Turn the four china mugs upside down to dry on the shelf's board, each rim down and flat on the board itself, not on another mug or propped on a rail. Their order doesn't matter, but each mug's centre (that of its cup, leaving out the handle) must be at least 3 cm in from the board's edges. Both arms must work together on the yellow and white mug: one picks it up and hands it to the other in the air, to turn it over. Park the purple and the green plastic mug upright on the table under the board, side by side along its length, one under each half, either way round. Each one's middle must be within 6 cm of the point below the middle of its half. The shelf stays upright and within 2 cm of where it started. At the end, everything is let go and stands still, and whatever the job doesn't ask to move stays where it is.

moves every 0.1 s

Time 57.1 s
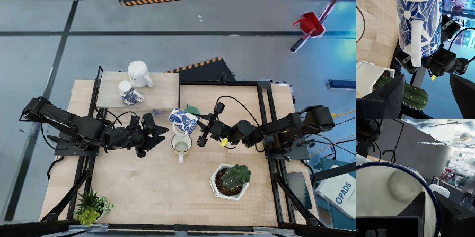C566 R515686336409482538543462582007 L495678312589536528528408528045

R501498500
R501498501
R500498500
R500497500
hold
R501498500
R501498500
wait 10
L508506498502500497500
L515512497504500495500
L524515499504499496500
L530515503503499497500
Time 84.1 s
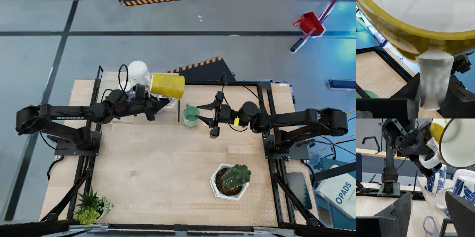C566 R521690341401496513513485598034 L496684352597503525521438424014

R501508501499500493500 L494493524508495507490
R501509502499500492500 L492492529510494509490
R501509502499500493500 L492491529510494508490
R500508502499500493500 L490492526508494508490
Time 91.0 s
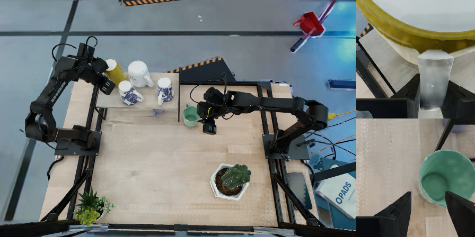C566 R527725349443582506503496600034 L417713389526592529577498436014

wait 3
R500499500500500499500 L500502499499500500521
R500499499 L500501500499500500521
R501498500 L500501500500500500517
R502498501
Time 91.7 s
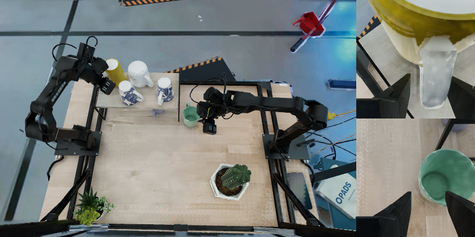C566 R527724349444583505503496600034 L417713389526592529577498436033

R502498500 L497488495
R502497500 L493475490
R501498499 L491466488
R501498500 L491466488
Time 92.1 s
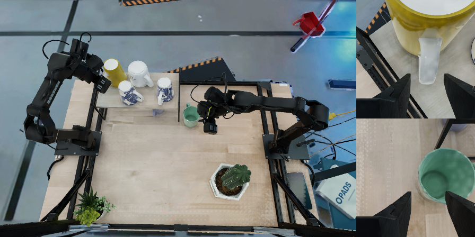C566 R527724349444583505504496600034 L414703386526592529577498437033

R501498500 L492467488
R502498500500500499500 L505470489497497496506
R502498499 L518472492495493492506
R501498499 L517481495495493493500
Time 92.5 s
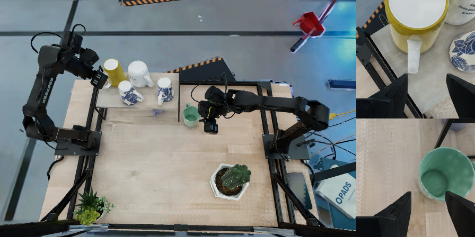C566 R528723349445583505504496600034 L417692382530591527580491441038

R501498500 L522489496494492492500
R502498500 L531493496492490490500
R501498500 L525496497493492492500
R501498500 L525496496493492492506
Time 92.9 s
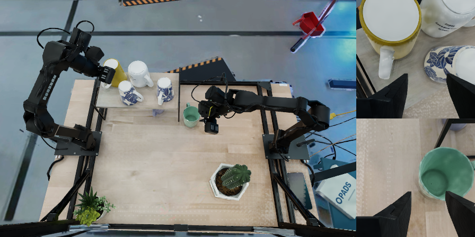C566 R528722348445583505503496600034 L427689380537590523585477452040

R502498500 L531495494491491491506
R502499500500500499500 L525496495492492493500
L523497494492492493500
R501499500 L529495491490491492500
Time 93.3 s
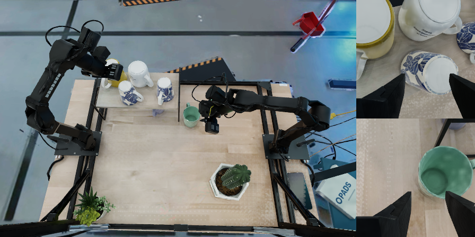C566 R529722348446584505504496600034 L438687378544588518587464465044

L524496491491493493500
R500501500 L523496490491493494500
R499502500 L528495488489491494500
R499502500 L523496490491493495500
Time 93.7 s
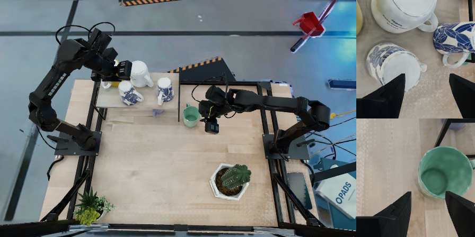C566 R529722348445584505503496600034 L449685373550586512586452482044

R499503500 L521497488490493495500
R499502500 L526496484487492495500
R499503500 L521496486489493496500
R499502500 L520496486489494496500
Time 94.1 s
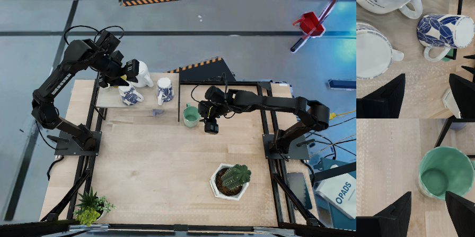C566 R528723348445584505503496600034 L458683368555584505584446497044

R498503500 L525496482487493496500
R499502500 L521497484489493497500
R499503501 L520497483489493498500
R499503501 L523495479486493498500
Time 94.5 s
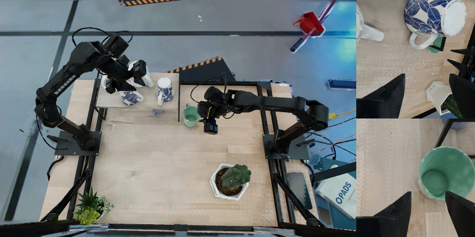C566 R528724349446584505503496600034 L467681361558581498581443514044

R498502500 L519496482488494498500
R499503500 L517495481489494499500
R499503500 L520494477487493499500
R499502500 L518495480488494499500
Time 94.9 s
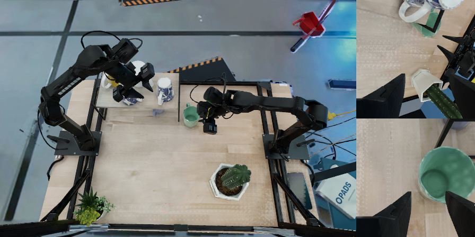C566 R527725349445584505503496600034 L476679352560579489577445531044

R499503500 L516497481489495500500
R499502500 L517497479489495500500
R499502500 L517497478488495500500
L510498488493497500500
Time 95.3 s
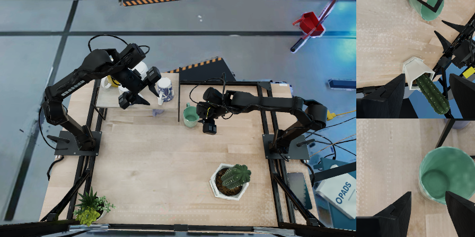C566 R527725349446584505503496600034 L482677344562577482575450544044

R499501501 L508502491495498501500
R499501501 L508505492496498501500
L509505492496498501500
R499500500 L507505493
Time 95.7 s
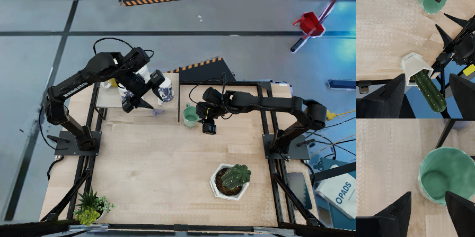C566 R527726349446584505503496600034 L485678341562576480574453548044

L505504494498499500500
R500501500 L504504496
L504502497498499500500
L504502497
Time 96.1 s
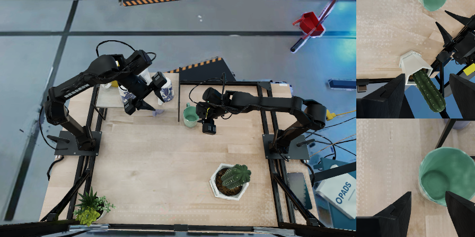C566 R527726349446584505503496600034 L487679340562576480573453550044

R500501500 L504503496498499501500
L503503496
R500501500 L502503498
L501502499
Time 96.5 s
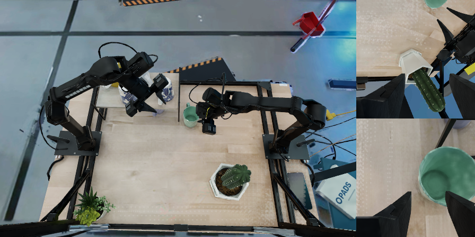C566 R527726349446584505503496600034 L488680338562575479573454551044

hold
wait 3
R494508500500497500500
R487517499500495500500
R483524500500496501500
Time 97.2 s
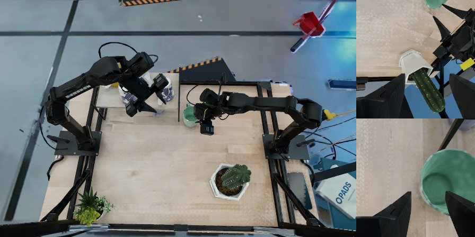C566 R524731349445584503499496600034 L488680338562576479573455551044

R481527502
R483524502
R486520502
R489514502
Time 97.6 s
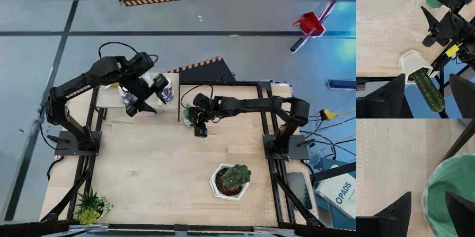C566 R518740349445584502498496600034 L488680338562576479573455551044

R492511501
R496505500500500500466
R498500500500500500466
R500499501500500500479
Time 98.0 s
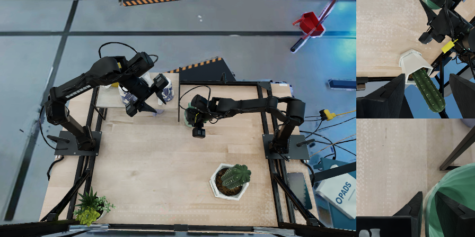C566 R516742349445584503498496600012 L488680338562576479573455551044

R500499500500500500489
R500500500500500500489
R500500500500500500489
R500491501
R500482500
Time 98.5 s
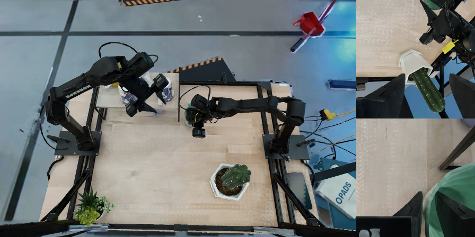C566 R516740349446584502498496600012 L488680338562576479573455551044

R504479500500501497490
R507480501500503495490
R510489494500503491490
R511496487501503489490
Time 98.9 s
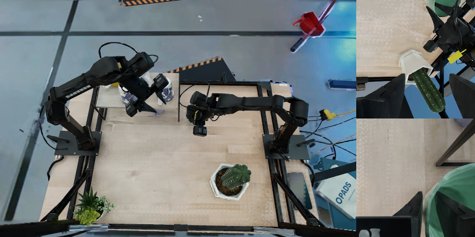C566 R519734348453588504501496600012 L488680338562576479573455551044

R505486474504499494490
R498473465507495500490
R494464460508492503490
R494463460509492504490
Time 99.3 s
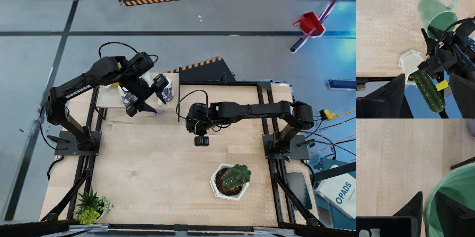C566 R518724334454589509493486599012 L488680338562576479573455551044

R495469467512491501490
R494476474514490498490
R492480484515489497490
R491481488515489497490
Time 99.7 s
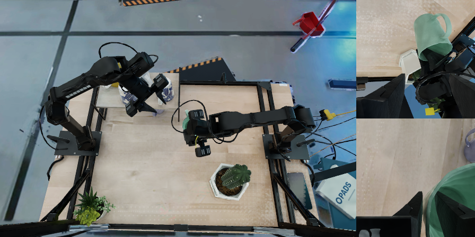C566 R515715324454587519478468592012 L488680338562576479573455551044

R489481492514488497490
R488480493514488497490
R488481494513489497490
R490483495513489497490
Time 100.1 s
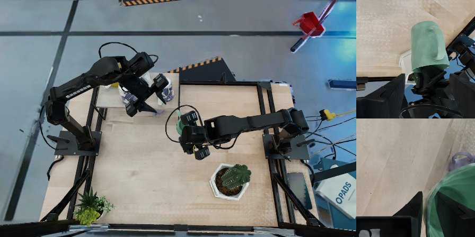C566 R511708321454585527461454580012 L488680338562576479573455551044

R491486495512490497490
R492487496511492497490
R495493499506496498490
R498497500
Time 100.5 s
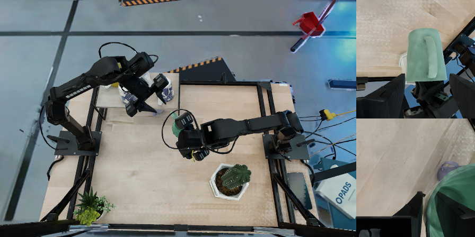C566 R508705320454583532452447569012 L488680338562576479573455551044

hold
hold
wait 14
L506501500499501503500
L513501500498502505500
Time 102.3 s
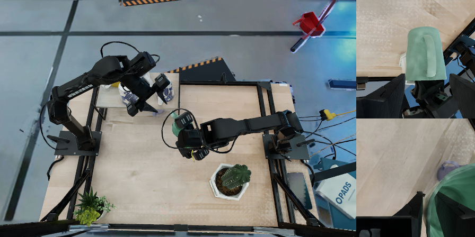C566 R508705321454583532452447570012 L490680339560577478574457551044

L520510496498503506500
L524519494499503506500
L522522492499501503500
L516520494
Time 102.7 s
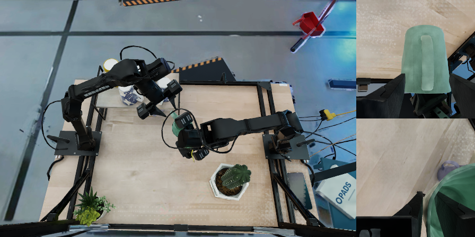C566 R508705321454583532452447570012 L498687336554580474578463550044

L511516495
L508511496
L504505498500500500460
L501502499500500501460
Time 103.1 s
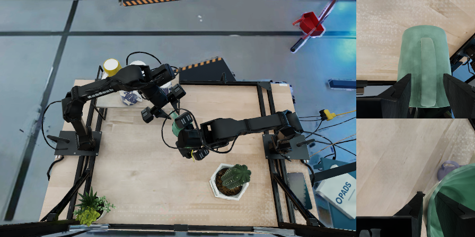C566 R508705321454583532452447570012 L501691335554580475578463550022

L500500500500500500469
L500500500500500500489
L500500501500500500490
L500499500500500500490
